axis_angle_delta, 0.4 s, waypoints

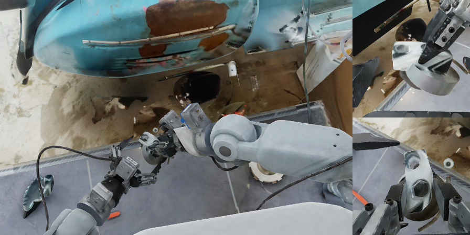R 378 45 143, 25 57 -78, 64 -70 -31, 33. L 368 64 149, 67 -61 -42, -70 -70 -9, 98. Camera 100 29 1191, 31 -5 -95, -15 -99 0

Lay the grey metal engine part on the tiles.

right position: 0.0 0.0 0.0; rotation: 0.90 0.18 0.41 0.1; gripper: 0.0
left position: 0.9 -0.9 -0.8; rotation: 0.77 0.43 -0.48 0.3; gripper: 9.9
